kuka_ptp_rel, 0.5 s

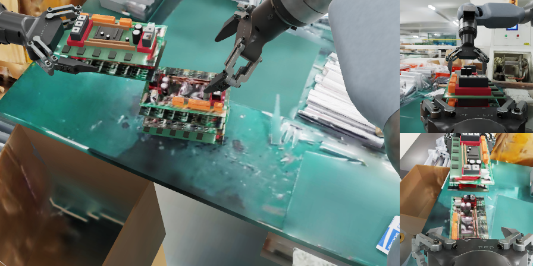R joints 21 67 -54 46 28 -4 -80, 609 -35 153, -13 56 -82, 97 24 1, 103. L joints 25 -50 2 -60 -45 -6 75, 567 127 166, 21 -98 -7, -98 -21 2, 89. Camera 165 -216 710, 49 22 -84, 41 -91 0

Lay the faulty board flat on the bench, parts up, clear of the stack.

R: PTP_REL {A1 0.88, A2 0.96, A3 -1.99, A4 -0.89, A5 1.45, A6 0.74, A7 -0.03}
L: PTP_REL {A1 -1.05, A2 1.89, A3 3.37, A4 0.20, A5 -3.16, A6 -1.37, A7 -0.42}
L: GRIP(66.2)
